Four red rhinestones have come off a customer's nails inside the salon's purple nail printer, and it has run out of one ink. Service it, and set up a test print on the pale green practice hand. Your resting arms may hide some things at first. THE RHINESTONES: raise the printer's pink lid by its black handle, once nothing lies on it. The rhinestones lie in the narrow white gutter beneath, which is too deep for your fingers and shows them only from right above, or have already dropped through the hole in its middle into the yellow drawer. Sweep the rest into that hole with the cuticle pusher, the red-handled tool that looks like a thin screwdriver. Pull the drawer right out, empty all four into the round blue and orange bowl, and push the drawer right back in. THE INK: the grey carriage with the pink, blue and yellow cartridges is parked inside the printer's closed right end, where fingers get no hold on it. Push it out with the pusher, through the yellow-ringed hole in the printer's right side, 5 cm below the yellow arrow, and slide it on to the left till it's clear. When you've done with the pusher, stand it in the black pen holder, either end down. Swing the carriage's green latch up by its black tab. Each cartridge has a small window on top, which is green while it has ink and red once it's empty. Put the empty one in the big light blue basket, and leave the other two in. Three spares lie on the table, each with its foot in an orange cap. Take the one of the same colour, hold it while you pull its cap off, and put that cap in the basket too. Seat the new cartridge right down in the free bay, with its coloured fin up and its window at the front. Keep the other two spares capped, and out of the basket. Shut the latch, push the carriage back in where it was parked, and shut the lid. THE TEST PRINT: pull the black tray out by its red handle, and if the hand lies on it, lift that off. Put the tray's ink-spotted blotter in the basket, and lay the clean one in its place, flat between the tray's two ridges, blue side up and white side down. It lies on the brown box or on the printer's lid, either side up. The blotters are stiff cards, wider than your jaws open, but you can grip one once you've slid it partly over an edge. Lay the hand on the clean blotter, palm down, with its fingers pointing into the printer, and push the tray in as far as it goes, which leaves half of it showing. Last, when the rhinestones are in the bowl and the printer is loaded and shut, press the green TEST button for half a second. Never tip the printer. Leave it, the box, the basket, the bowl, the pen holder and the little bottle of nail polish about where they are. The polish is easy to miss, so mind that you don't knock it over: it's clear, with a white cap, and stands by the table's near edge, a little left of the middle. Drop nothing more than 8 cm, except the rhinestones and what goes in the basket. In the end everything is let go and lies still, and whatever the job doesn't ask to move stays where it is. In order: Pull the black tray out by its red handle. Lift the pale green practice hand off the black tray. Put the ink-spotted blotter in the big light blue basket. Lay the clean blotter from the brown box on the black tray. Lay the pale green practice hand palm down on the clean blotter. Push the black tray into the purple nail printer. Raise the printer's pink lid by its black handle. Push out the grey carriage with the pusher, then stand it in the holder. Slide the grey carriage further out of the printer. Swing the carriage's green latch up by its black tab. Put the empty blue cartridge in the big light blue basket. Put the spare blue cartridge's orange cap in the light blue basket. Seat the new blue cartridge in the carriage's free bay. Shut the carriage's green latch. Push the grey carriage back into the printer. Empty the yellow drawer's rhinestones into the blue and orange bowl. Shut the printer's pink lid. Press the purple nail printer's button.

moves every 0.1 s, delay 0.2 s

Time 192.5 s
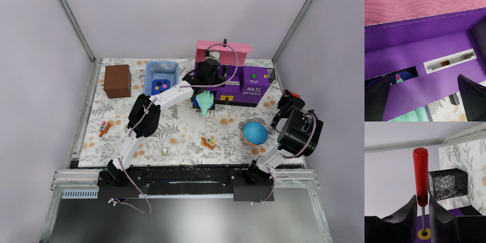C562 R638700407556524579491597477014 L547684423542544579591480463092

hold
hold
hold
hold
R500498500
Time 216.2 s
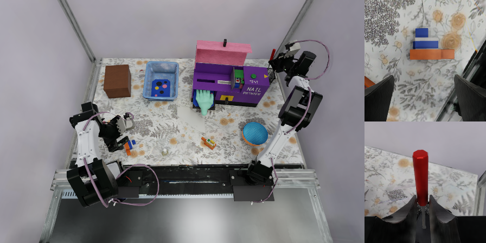C562 R626694453469519593594496533014 L439708343543587524541506409082

R503525497495503499490
R503524496495503499490
R503524496494503500490
R502525496494503500490
R502526496494502500490
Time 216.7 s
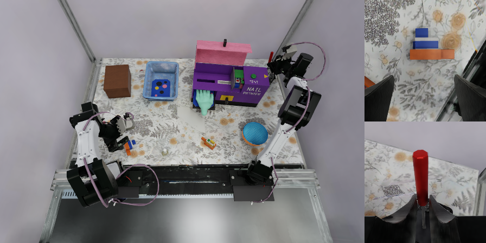C562 R626698454469522593594494533014 L439708343543587524541506409082

R502525496494502500490
R502522496495502500490
R502517496495503500490
R502513496496503500490
R502512497497503500490
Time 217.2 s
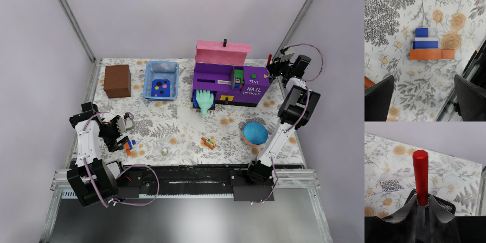C562 R626703454469525592594495533014 L439708343543587524541506409082

R502511497497502500490
R502511496497502500490
R502510496497502500490
R502510497497502500490
R502510497498503500490
R502509497498503500490
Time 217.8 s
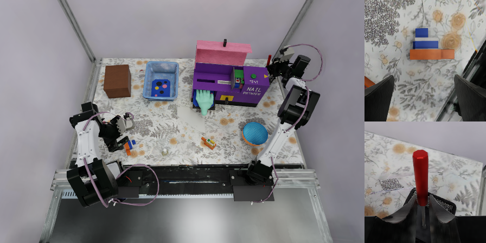C562 R626704453470526592594495533014 L439708343543587524541506409082

R502509497498503500490
R502509497498502500490
R502509497498502501490
R502509497498502501490
R502509497498502500490
R503509497498502501490
R503509497498502501490
R502509497498502501521
R502509497498502501521
R502509497498502501520
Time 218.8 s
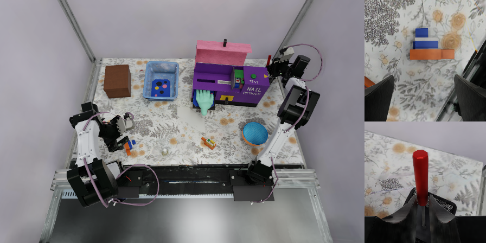C562 R626704453470526592594495533014 L439708343543587524541506409082

R502509497498502501500
R502509497498502501500
R502509497498502500500
R502508497
R506498489
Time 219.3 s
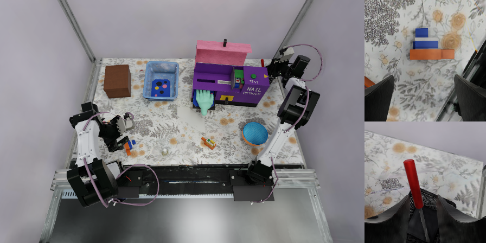C562 R626704453470527591594495533033 L439708343543587524541506409082

R508487480
R511476467500502500500
R513458457502502499500
R515440442507505499500
R513432432510506499500
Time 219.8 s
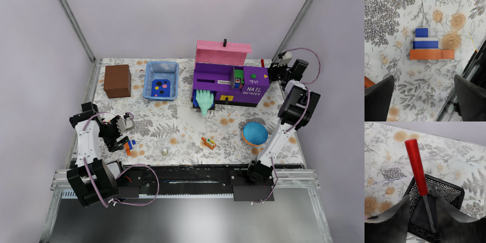C562 R626709448471531590595499531033 L439708343543587524541506409082

R505437424510507500500
R502440425511507500500
R486450428511508500500
R473458430511509501500
R454471438510509501500
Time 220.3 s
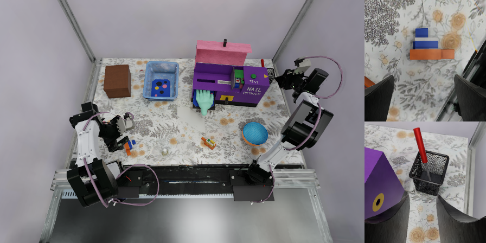C562 R631691421482525595598497520033 L439708343543587524541506409082

R445478447510510501500
R440487460509511500500
R438494470508513501500
R443500483507515502500
R449505492506517502500
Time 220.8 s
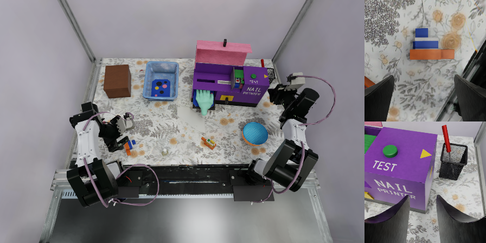C562 R610683397488516598599496513033 L439708343543587524541506409082

R456509501506519502500
R461511506506521502500
R468510512507522502500
R474506516508523503500
R488502523509521503500
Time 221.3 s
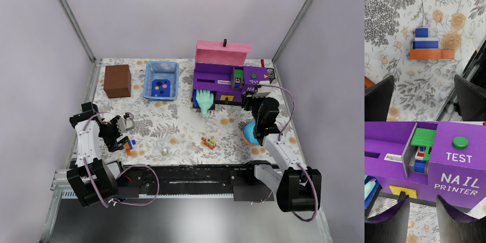C562 R580689393492513599599495509033 L439708343543587524541506409082

R496498526510518503500
R504490528511514504500
R502483528511511504500
R500474522512507505500
R499471515511505505500
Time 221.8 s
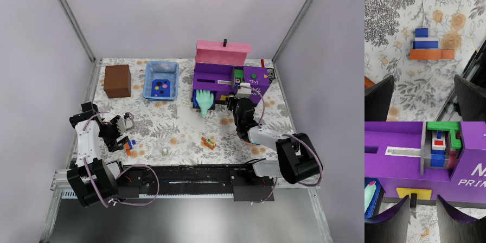C562 R572700400507515599599491495034 L439708343543587524541506409082

R501475508509503505500
R502479506507503504500
R501480506507502503500
R501480505507502503500
R501481505506502503500
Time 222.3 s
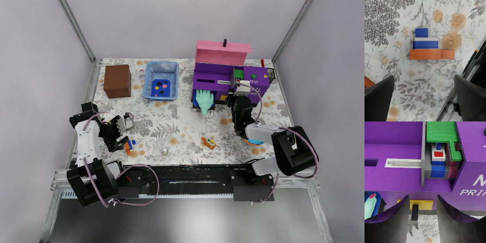C562 R571698403509511599599493492034 L439708343543587524541506409082

R501482505506502503500
R501483505505502503500
R501483505505502503500
R501483505505502503500
R502483505505502503500
R502483505505502503500
R502484504505502502500
R502487503504502502500
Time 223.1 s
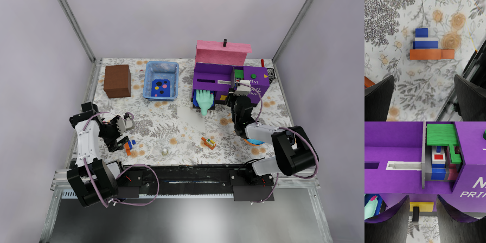C562 R571697403509509599599494491034 L439708343543587524541506409082

R502487503504502502500
R502487503504502502500
R502487503504502502500
R502487503504502502500
R502488503504502502500
R502490502503501501500
R501493500
R501496500
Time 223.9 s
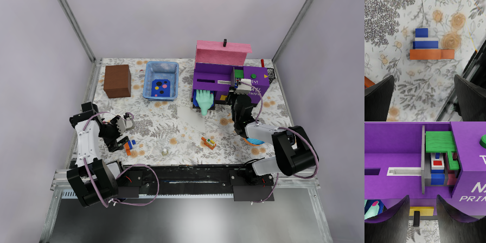C562 R571695404510507599599496490034 L439708343543587524541506409082

R501496500
R501498500
R501498500
R501498500
R501498500
R501498500
R501498500
R501498500
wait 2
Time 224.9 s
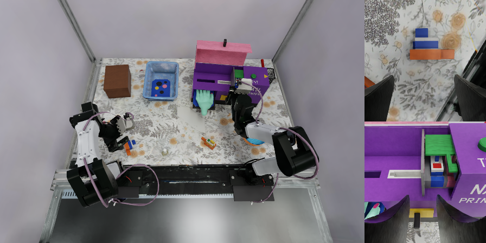C562 R571694405511506599599496490034 L439708343543587524541506409082

hold
hold
R500502508500500500492
R500503517501500500492
R500503524501500500494
R501507526
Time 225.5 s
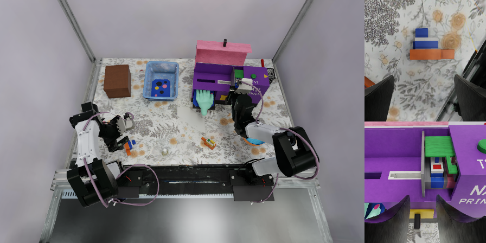C562 R571693405511505599599497489030 L439708343543587524541506409082

R496507519
R489504513
R479504508
R473506506
R464508505497498499500
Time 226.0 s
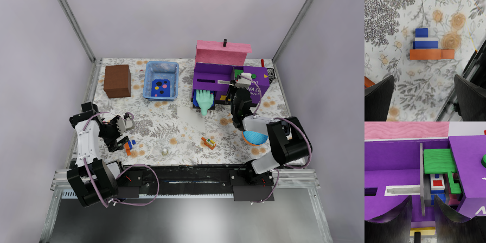C562 R571692413513503599599498487027 L439708343543587524541506409082

R461509504
R454509504497498500500
R451509504497497500500
R461509494497497500500
R472509483497498500500
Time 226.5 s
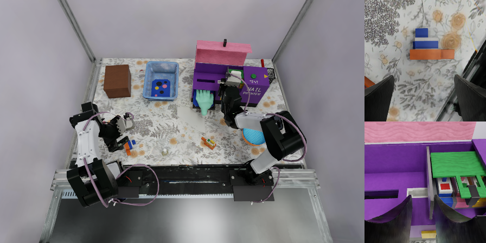C562 R560692415514503599599497486027 L439708343543587524541506409082

R486510472497498500500
R494511465497498500500
R508512469497497499500
R518511479497498499500
R525513489496499499500
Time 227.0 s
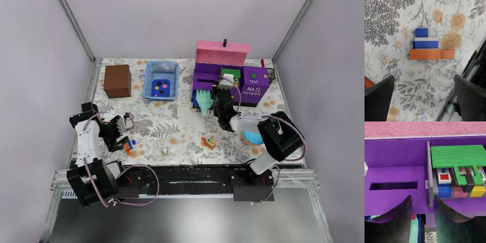C562 R552691409512502599599498488027 L439708343543587524541506409082

R518515494496499498500
R513516495495497498500
R509517494495496498500
R510517494495496498500
R511516494495497497500
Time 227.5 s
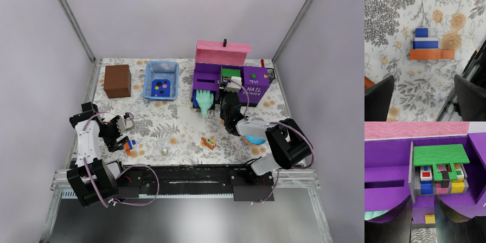C562 R559690406514501599599499486027 L439708343543587524541506409082

R509517495495497497500
R507518494495497497500
R508519494495497497500
R507517494495497497500
R505515495495497498500
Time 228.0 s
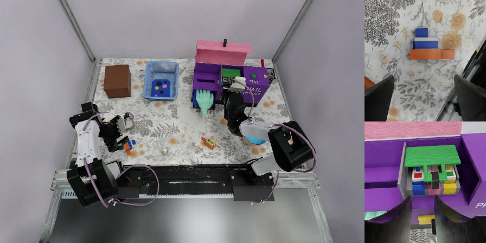C562 R564690406514501599599499486027 L439708343543587524541506409082

R502514495496497498500
R500516494495497497500
R499518494495497497500
R500518494495497497500
R500517494495497497500
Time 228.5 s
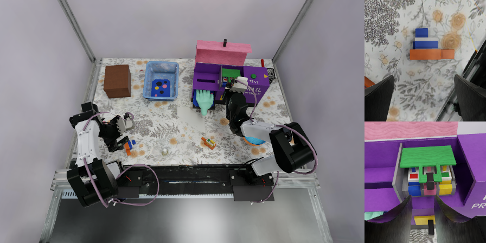C562 R565690406513501599599500487027 L439708343543587524541506409082

R500517495495498497500
R500516495495498497500
R500516495495498497500
R500516495495498497500
R500516495495498497500
R500516495495498497500
R500515495495498497500
R501512496496498498500
R500508498497499498500
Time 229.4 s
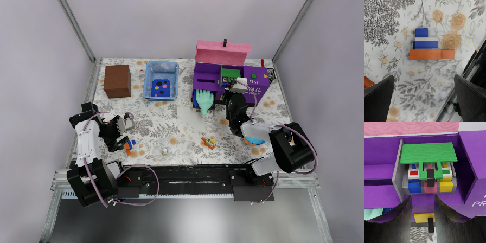C562 R565691405512502599599499488027 L439708343543587524541506409082

R501505499
R501504499
R501504499
R501504499
R501504499
R500504499
R501504499
R501503499
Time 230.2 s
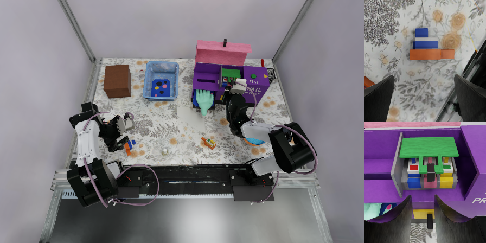C562 R565693405511504599599498489027 L439708343543587524541506409082

R500503499
R500502499
R500502499
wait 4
R505501505
R509501510
R510501515
R507501517
R500499515
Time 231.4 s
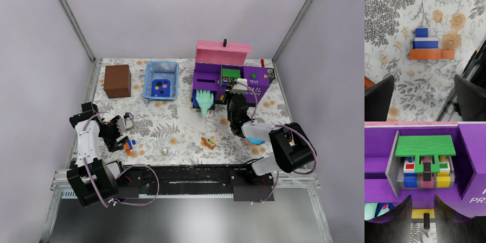C562 R567694405512505599599497488027 L439708343543587524541506409082

R497493516502498501500
R496489516503499501500
R497490517503499501500
R497492517503499501500
R498493517503499501500
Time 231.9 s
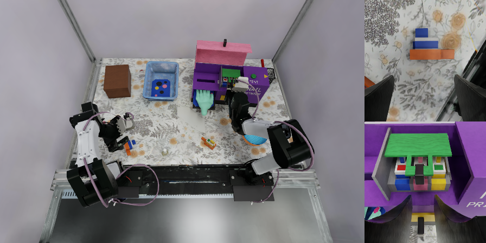C562 R569696408512507599599495489027 L439708343543587524541506409082

R498491517503500501500
R497488515504500502500
R497487512505500502500
R497489510504500502500
R498490509504500501500
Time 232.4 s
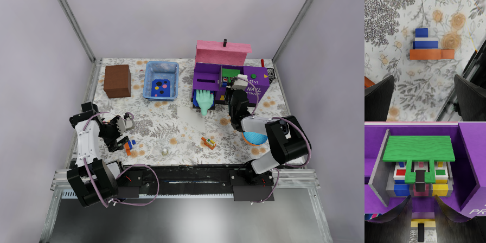C562 R569697411511508599599495489027 L439708343543587524541506409082

R498489509504500502500
R498489509504500502500
R498489509504500502500
R498489509504500502500
R498489509504500502500
R498490508504500501500
R498492505503500501500
R499495502
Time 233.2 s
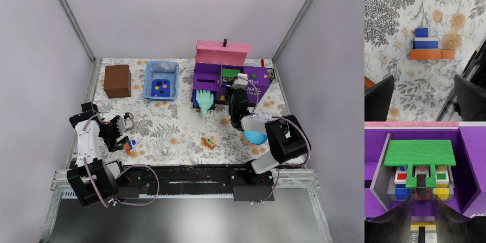C562 R569696412511507599599495489027 L439708343543587524541506409082

R499497501
R499497501
R499497501
R499497501
R499497501
R499497501
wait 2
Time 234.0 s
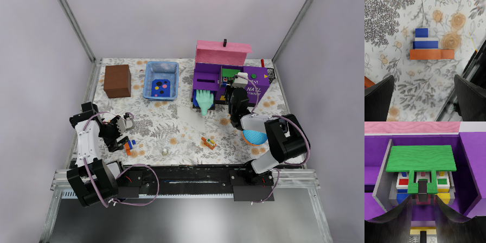C562 R569694413511505599599496489027 L439708343543587524541506409082

hold
hold
R500501500500500500494
R500500500500500500494
R500501500500500500488
R500501500500500500488
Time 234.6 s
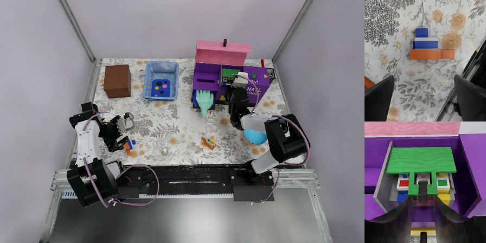C562 R568694414511505599599497489024 L439708343543587524541506409082

R500501500500500500490
R500501499500500500493
R500501499500500500493
R500501499500500500495
R500501500500500500495
